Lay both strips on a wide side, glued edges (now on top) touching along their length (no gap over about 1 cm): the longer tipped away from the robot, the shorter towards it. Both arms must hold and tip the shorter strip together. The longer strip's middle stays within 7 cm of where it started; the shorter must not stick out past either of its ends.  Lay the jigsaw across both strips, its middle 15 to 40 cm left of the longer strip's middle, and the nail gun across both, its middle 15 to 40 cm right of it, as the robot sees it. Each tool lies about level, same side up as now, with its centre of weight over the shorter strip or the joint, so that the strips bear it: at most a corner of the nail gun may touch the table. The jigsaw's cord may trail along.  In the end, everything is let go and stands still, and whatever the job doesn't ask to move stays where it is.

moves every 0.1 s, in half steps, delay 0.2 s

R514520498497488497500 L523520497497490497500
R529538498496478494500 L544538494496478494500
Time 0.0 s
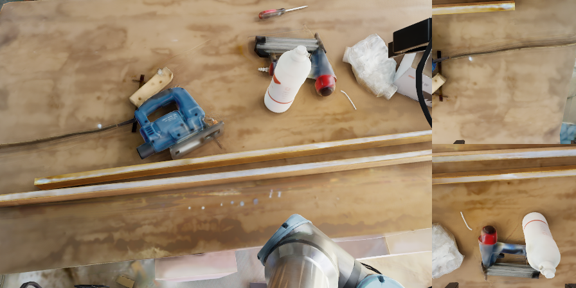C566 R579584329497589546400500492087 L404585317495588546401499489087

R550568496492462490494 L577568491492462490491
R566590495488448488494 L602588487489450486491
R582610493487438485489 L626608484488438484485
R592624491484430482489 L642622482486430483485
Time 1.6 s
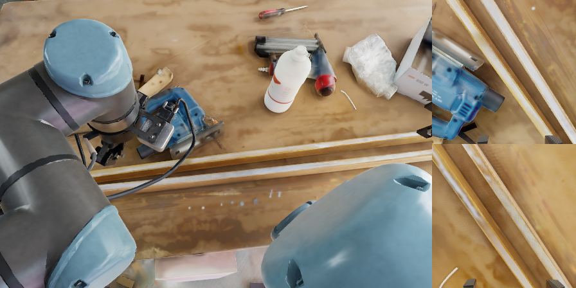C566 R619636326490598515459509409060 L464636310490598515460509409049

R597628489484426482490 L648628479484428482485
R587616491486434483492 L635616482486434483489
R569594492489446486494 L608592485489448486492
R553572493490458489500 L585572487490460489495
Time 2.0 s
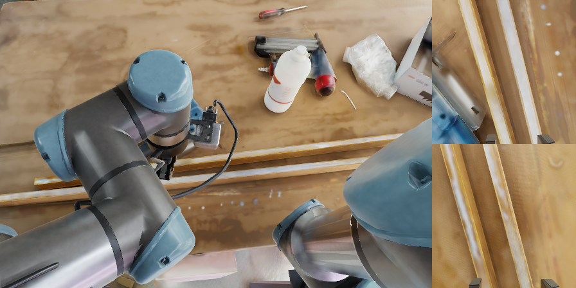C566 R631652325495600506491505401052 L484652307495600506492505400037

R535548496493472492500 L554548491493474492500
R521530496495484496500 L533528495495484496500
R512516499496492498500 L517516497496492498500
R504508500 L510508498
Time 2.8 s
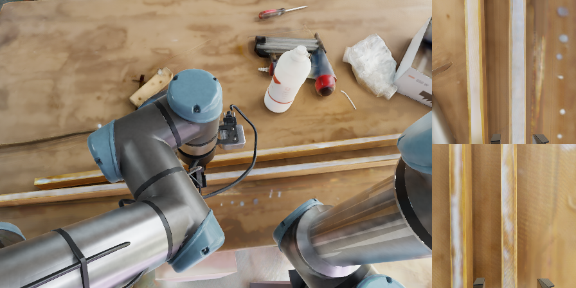C566 R639663324500600500512500401047 L496663305500600500513500401030

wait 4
R499520497 L499520497
R499540497 L499540493
R500560496 L500560491
R498576495 L500574491
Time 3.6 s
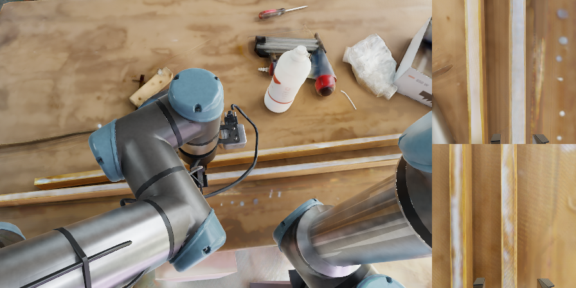C566 R640664324500600500513500401047 L496664305500600499513499401030

R500572496 L499572493
R499566497 L498566495
R499558497 L499558497
R499552497 L499552497
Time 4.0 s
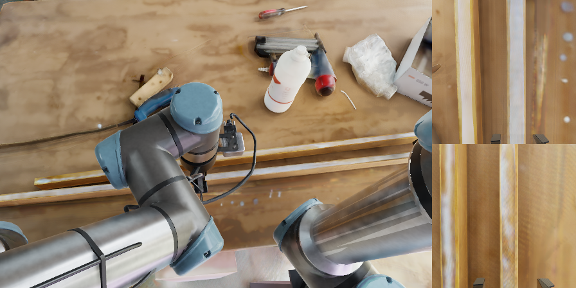C566 R640671323500600500513500401047 L496671304500600499513499401030

R499542497 L499542497
R499536497 L498536499
R498524499500498500460 L498524499500498500470
R498514499500498500460 L498514499500498500470
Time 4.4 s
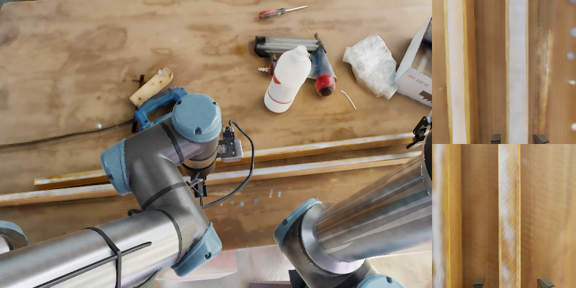C566 R640677323500600500513500401047 L496677304500600499513499401030

R498506499500498500460 L498506499500498500470
hold
R498502499500500500461 L500502500500500500478
R498502499500500500476 L500502500500500500482
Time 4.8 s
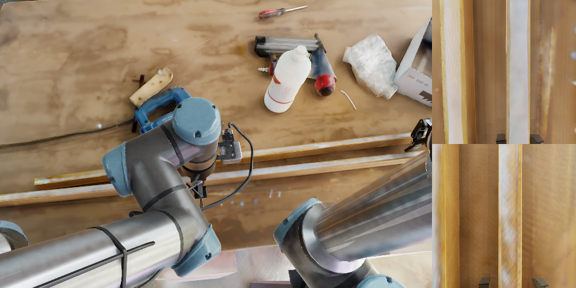C566 R640679323500600500513500401031 L496679304500600499513499401020

R498502499500500500482 L498502499500500500482
R498502499500500500482 L498502499500500500482
R500490491500500500482 L500490489
R501480483 L503480479
R504476471487498499490 L506474463488498497490
R508472462476498496490 L510472454476496494490
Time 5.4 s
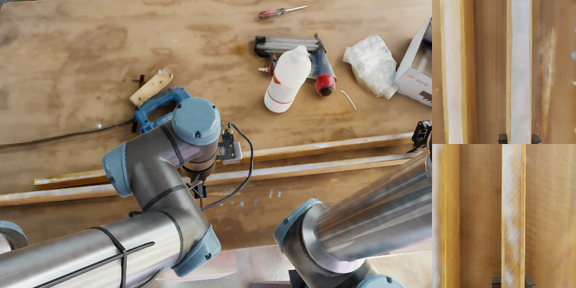C566 R640679323500600500513500401018 L496679304500600499513499401018

R510478458458496492490 L513476447458496492490
R513480457443496490490 L516480446444496488490
R511488457431496487490 L514486445431496487490
R511494457425496486490 L514492445425496486490
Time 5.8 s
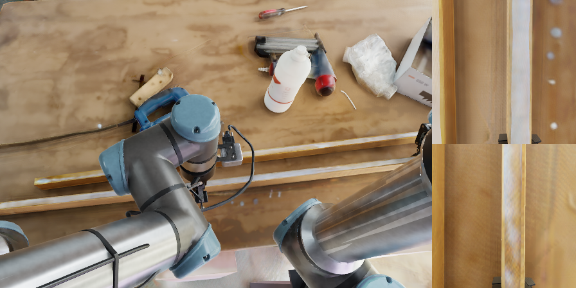C566 R640677319501600491514490401018 L497677298501600490514490401018

R508500462424498488490 L511500452424498488490
R505506469426498489490 L507506459426498489490
R503510479441500491490 L506510472441498491490
R500512489452500494490 L503512484453500492490
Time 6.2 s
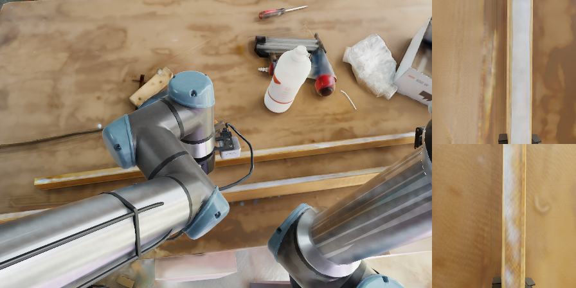C566 R641676313506592462514461409018 L498676292506592462514461409018

R500510496469500495490 L503508493469500495490
R501506498481500498490 L502506496482500496490
R500504500490500498514 L503502499490500498514
R500500500496500500512 L502500501496500498512
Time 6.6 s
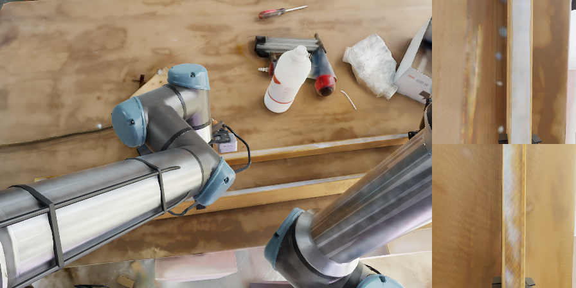C566 R641677311509582443513442419018 L498678289509582443513442419018

R499494506502500501512 L501492507503500499512
R499486513508500501512 L501486513508500501512
R496478523514500502511 L500476524514500502511
R497468531521500503500 L499468530521498503500
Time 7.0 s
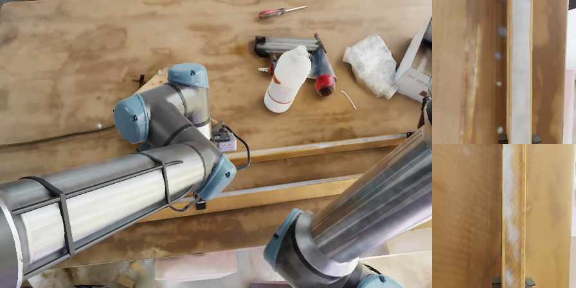C566 R641678311509580441513440421025 L499678289509580441512440421025

R497456540533500504500 L512456542531498503500
R494448548541498505500 L525446551542498504500
R489442559554498507500 L554440566554498507500
R483438567562498508500 L576438580562498508500
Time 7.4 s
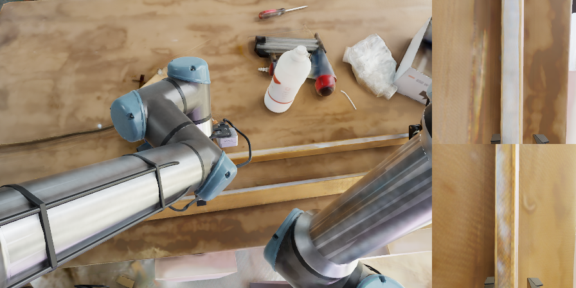C566 R641674315508585447514447417030 L499674292508585447513447417030

R478442578566500510508 L600444595564500509508
R473448584563500511508 L618450608564500509508
R471456588559500509514 L627456614559500509515
R471462590555500509514 L631462618555500509515
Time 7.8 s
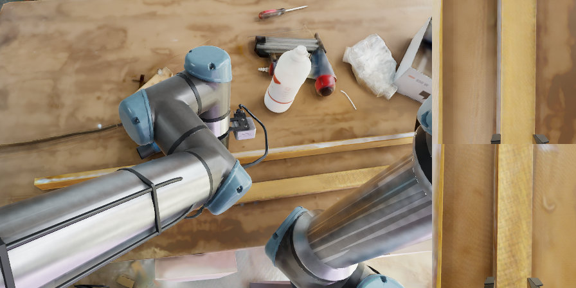C566 R639668322505595469515468406030 L507668301505595469515468406030

R476470579545500507512 L613472601547500508512
R479478565537500506508 L594478584537500506508
R487484544525500503505 L564486557524500504505
R492490527516500503500 L539492535516500503500
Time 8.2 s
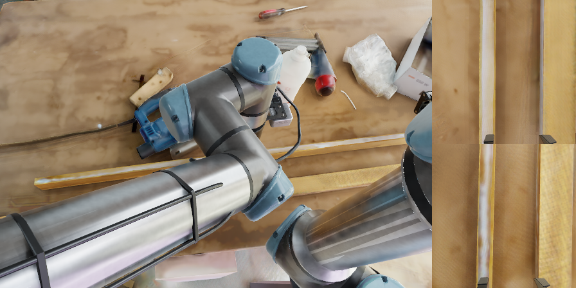C566 R635663333501600491516491402042 L521663314501600491516491402043

R496494514508500501500 L521494521508500501500
R499496506 L511498509
L505498504
hold
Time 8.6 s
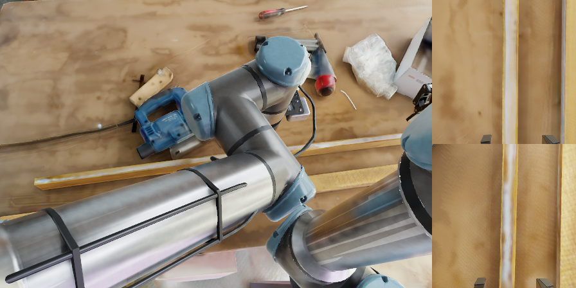C566 R634662337500600499516499401046 L527662320500600499516499401046

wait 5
R500522500 L499522502
R501546498 L499544502
R499568497500502500500 L499568502
R499586497 L497584501
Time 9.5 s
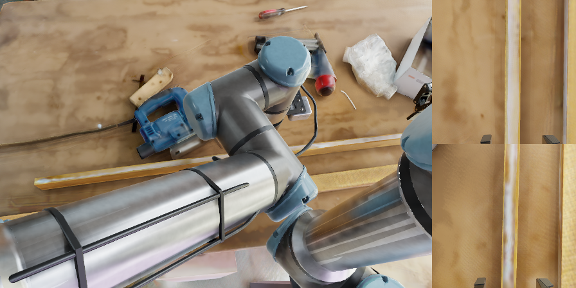C566 R634662337500600500516500401046 L528662320500600500516500401046

R499582497 L497582501
R499574497 L497574501
R497560497 L497558501
R497548497 L497546501
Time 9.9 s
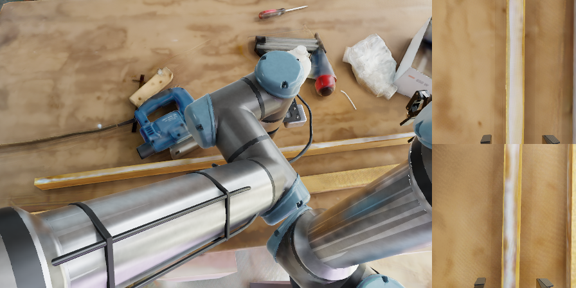C566 R634671337500600500516500401046 L528671321500600500516500401046

R497530497500500500460 L497530501500502500460
R496518498500500500460 L497516501500502500460
R496510498500500500460 L498508499500502500460
R498506499 L498504499
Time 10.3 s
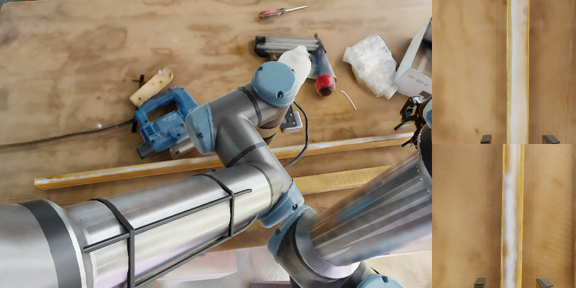C566 R634676337500600500515500401046 L528677321500600500515500401046

R498504499499500502463 L498504499500500500462
R498504499499500502478 L498504499500500500476
R496504498499500502482 L497502501499500502482
R496504498499500502482 L497502501499500502482
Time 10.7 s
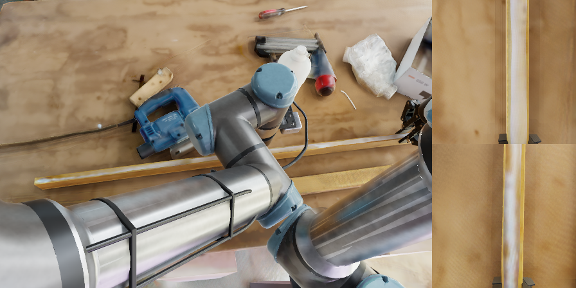C566 R634677337500600500515500401018 L528677321500600500515500401018

R496504498499500502482 L498502499499500502482
R496504498 L498502499
R496504498 L498502499
R496504498 L498502499
R493492497508500501490 L494492499508500501490
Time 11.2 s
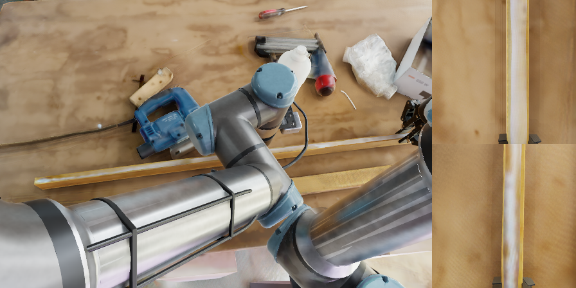C566 R634677337500600500515500401018 L528677321500600500515500401018

R491482496516500503490 L490480498517500501490
R483476494533500504490 L483476494533500504490
R481474494547500503490 L482472492547498503490
R478478490558500506490 L479476488558500506490
R474484489565500507490 L477482488567500508490
R475488487568500509490 L476488485571500508490
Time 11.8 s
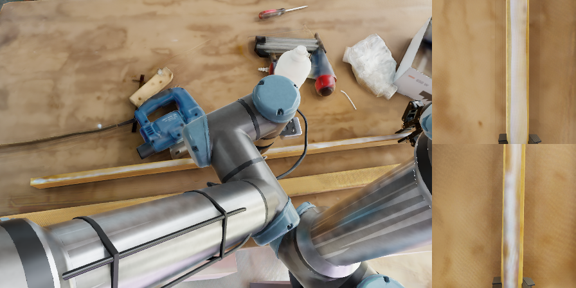C566 R633675336498599512515512402018 L526675320498599512515512402018

R475492487571500508490 L476492485573500509490
R478496486573500509490 L479494484573500509490
R482498486575500509490 L481498483573500509490
R487506485572500510490 L488504484570500510490
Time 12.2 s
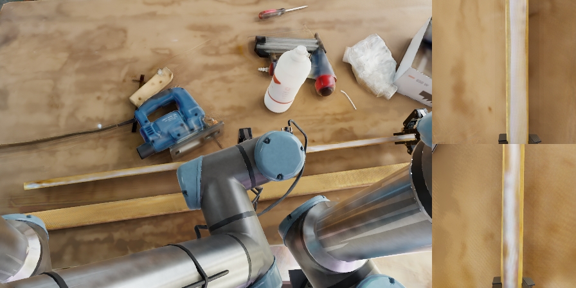C566 R630674335495592539514539409018 L523674318494592539514539409018

R491512485569500511490 L491512485568500511490
R495518487557500510490 L494516489557500510490
R496518489544500509490 L498518490545500507490
R499514493531500505490 L499514493531500505490
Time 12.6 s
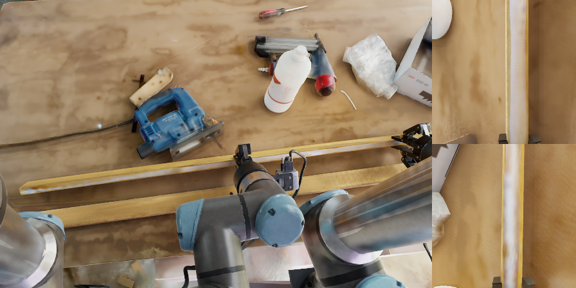C566 R628675333490576564512565425018 L521675316490576564512565425018

R500510496518500504490 L500510496518500504490
R499506497510500502514 L499504497510500502514
R498502499504500502512 L498502499504500500512
R500496491497500501512 L500496491498500499512
